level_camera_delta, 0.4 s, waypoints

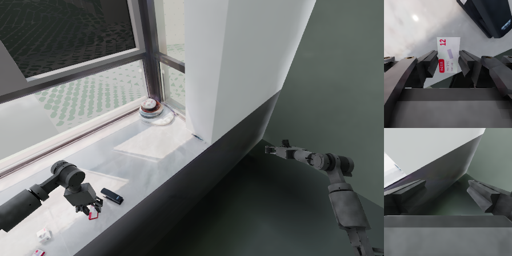R 453 733 648, 0 65 76, 100 -3 2, 74. L -466 904 381, 0 100 -1, 96 1 26, 38. Base. Camera 970, 1 68 74, 100 -1 0

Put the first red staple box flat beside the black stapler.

R500500500500500500500 L519538535500520500498 B500500500
